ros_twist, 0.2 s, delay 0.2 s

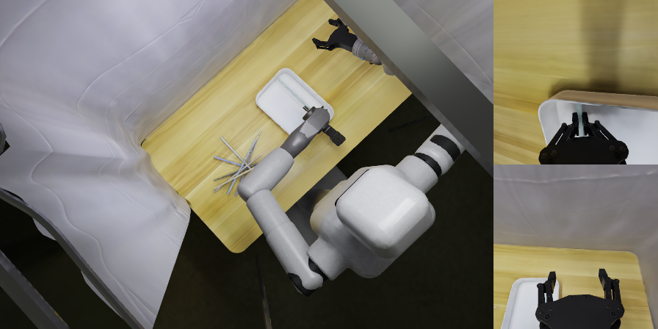R 471 -325 332, 81 8 -58, 12 -99 2, 72. L 286 -211 20, 1 -31 -95, -6 95 -31, 7. Camera 295 177 1457, 3 -3 -100, -68 -73 0

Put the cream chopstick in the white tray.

right_twist: {linear: {x: 0.000, y: 0.000, z: 0.000}, angular: {x: 0.00, y: 0.00, z: 0.00}}
right_gripper: {position: 0.072}
left_twist: {linear: {x: 0.003, y: 0.001, z: 0.002}, angular: {x: 0.00, y: 0.00, z: 0.00}}
left_gripper: {position: 0.022}
